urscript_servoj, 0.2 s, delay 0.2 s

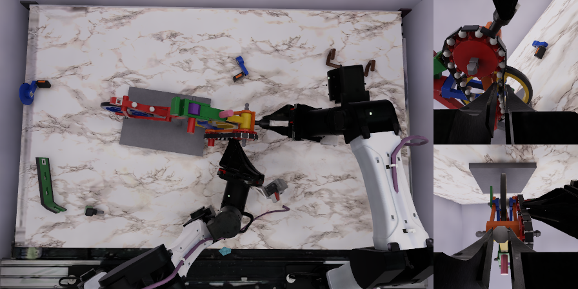R joints 6 116 105 -72 -35 103, 406 -132 171, 4 59 -81, -100 10 2, 19. L joints -61 126 58 78 -46 63, 365 -56 134, 96 -26 12, -5 -56 -83, 7. Camera 301 0 853, 8 -1 -100, 0 -100 1
servoj([0.1078, 2.0292, 1.8383, -1.2509, -0.6126, 1.8048]) # right
rq_move(200) # right
servoj([-1.0673, 2.1940, 1.0105, 1.3578, -0.7982, 1.1074]) # left
rq_move(236) # left

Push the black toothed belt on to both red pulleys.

rq_move(255) # right
servoj([-1.0626, 2.2011, 1.0212, 1.3335, -0.7890, 1.1092]) # left
rq_move(255) # left
